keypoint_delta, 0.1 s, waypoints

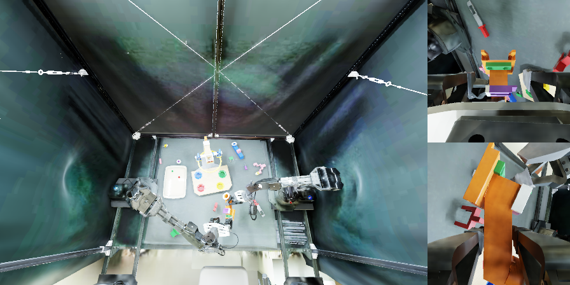R 109 1062 135, -68 63 -37, -62 -77 -15, 27. L 94 1053 63, 57 67 47, -79 60 10, 61. Camera 1240, 2 90 44, 100 -2 0

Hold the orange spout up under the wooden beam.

R501499499483480497516521505 L513515504493502504501498506
